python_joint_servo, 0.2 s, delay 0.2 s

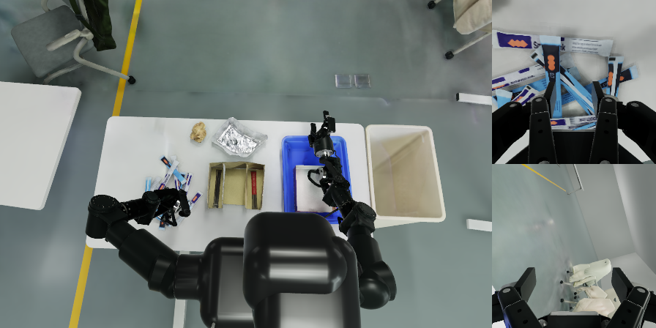R joints 42 -1 34 26 -9 1 30, 597 -214 208, 99 6 -14, 16 -35 92, 87. L joints -49 47 9 -98 11 28 42, 230 346 86, 5 14 -99, -88 47 2, 42. Camera 34 57 1351, 30 1 -95, 4 -100 0
right.servo_j([0.738, -0.016, 0.600, 0.448, -0.151, 0.012, 0.517])
right.gripper.move(0.087)
left.servo_j([-0.864, 0.813, 0.150, -1.705, 0.195, 0.480, 0.739])
left.gripper.move(0.042)

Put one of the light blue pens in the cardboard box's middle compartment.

left.servo_j([-0.950, 0.734, 0.210, -1.694, 0.155, 0.537, 0.733])
left.gripper.move(0.043)
